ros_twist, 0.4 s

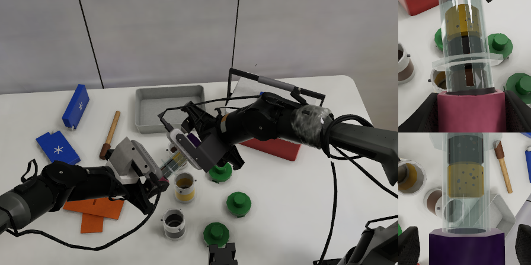R 256 -5 231, 35 50 -79, 53 59 60, 67. L 203 78 199, 33 -71 -62, -87 -48 8, 42. Camera -211 34 919, 58 -6 -81, -10 -99 0

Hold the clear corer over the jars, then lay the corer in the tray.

right_twist: {linear: {x: 0.000, y: 0.001, z: 0.000}, angular: {x: 0.01, y: 0.01, z: 0.00}}
right_gripper: {position: 0.027}
left_twist: {linear: {x: 0.000, y: 0.000, z: 0.000}, angular: {x: 0.00, y: 0.00, z: 0.00}}
left_gripper: {position: 0.000}
